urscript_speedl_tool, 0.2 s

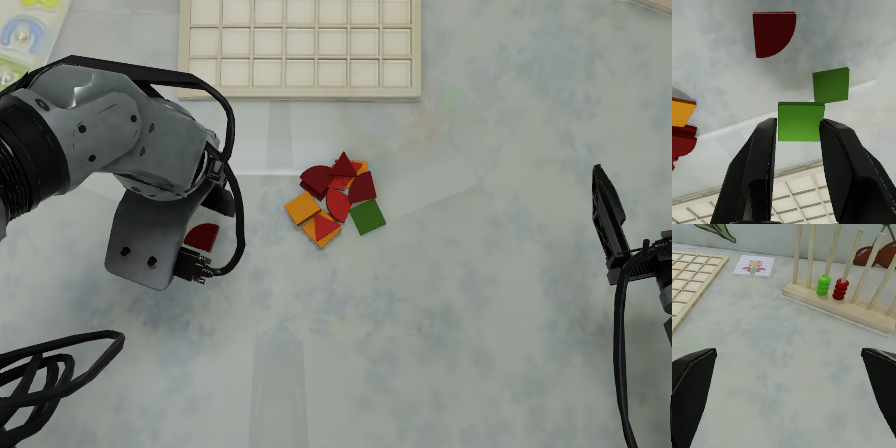R 241 576 117, -16 32 94, 99 1 17, 82. L -120 636 122, -5 100 8, -94 -7 35, 23. Camera 686, 0 99 13, 100 0 0

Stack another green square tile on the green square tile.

speedl(in_tool([0.000, 0.000, 0.000, 0.00, 0.00, 0.00]), a=5) # right
rq_move(0) # right
speedl(in_tool([0.014, 0.045, 0.014, 0.06, 0.06, -0.25]), a=5) # left
rq_move(216) # left
